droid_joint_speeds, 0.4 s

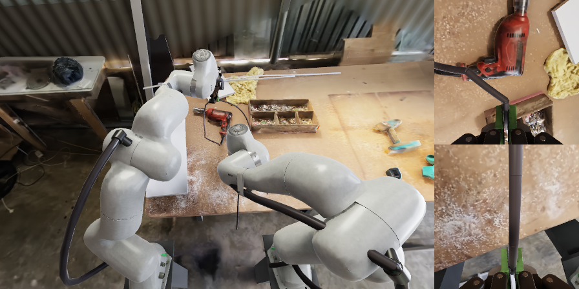R joints 15 -20 19 -157 9 129 47, 285 -117 157, -11 -8 -99, -32 -94 11, 8. L joints -32 31 9 -84 -7 131 -97, 704 -29 262, 27 -14 -95, 93 -21 29, 7. Camera -133 -13 1112, 55 -1 -84, -5 -100 -3

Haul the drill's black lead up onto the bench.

[-0.08, -0.12, -0.12, 0.18, -0.02, -0.28, 0.01, 1.00, -0.03, -0.07, -0.01, -0.12, -0.01, 0.03, 0.01, 1.00]
